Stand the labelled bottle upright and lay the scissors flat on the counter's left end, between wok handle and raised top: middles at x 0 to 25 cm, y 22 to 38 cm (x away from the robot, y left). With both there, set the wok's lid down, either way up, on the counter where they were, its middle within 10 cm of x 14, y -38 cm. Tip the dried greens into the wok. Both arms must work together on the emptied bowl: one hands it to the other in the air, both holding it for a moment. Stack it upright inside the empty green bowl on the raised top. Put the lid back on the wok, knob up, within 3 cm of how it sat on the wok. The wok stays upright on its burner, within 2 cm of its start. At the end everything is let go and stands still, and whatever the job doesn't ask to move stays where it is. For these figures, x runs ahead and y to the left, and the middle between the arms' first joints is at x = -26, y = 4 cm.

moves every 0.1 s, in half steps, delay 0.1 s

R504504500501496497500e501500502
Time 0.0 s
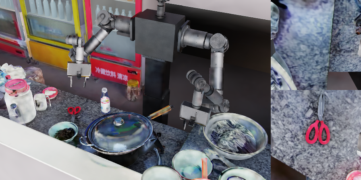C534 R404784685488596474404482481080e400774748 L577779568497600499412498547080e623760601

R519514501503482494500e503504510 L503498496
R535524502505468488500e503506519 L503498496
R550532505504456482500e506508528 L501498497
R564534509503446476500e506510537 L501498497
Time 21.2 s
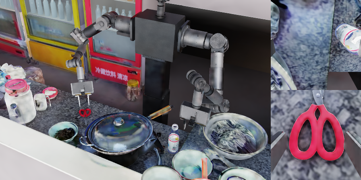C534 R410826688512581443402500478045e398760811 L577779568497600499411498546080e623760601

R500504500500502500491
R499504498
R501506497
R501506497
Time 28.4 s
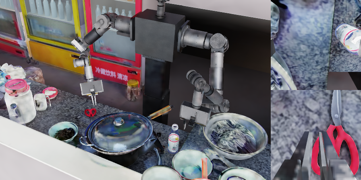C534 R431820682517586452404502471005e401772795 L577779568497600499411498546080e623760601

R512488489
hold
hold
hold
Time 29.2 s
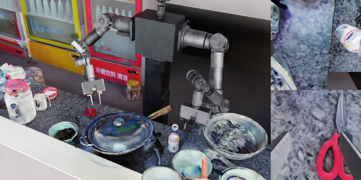C534 R433818680517586452405502470047e401773791 L577779568497600499411498546080e623760601

R478514514504504503500
R480514513504504503500
R481514510
R482512509503502501500
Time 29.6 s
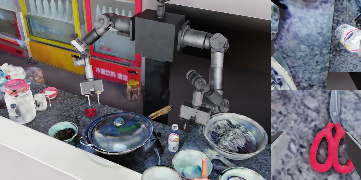C534 R429820683514588454404501473053e400772793 L577779568497600499411498546080e623760601

R483510511503504501500
R486508508503504501500
R487510509
R488508507
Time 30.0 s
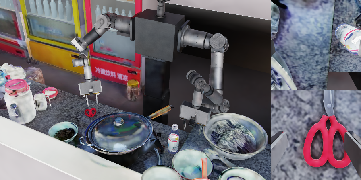C534 R425823684512589455403501475053e400771795 L577779568497600499411498546080e623760601

R490506507501502502500e509504504
R491504505e510506502
R496504505503500501500
R494506506
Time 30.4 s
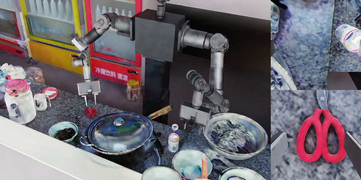C534 R423824686511589456403500476053e401770797 L577779568497600499411498546080e623760601

R495504503
R495504503500502500500
R495504503
R496504505
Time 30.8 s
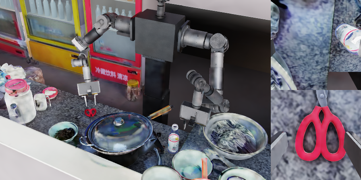C534 R422825686511589456403500476053e401770797 L577779568497600499411498546080e623760601

R495504503503500501500
R495504503
hold
R496502502
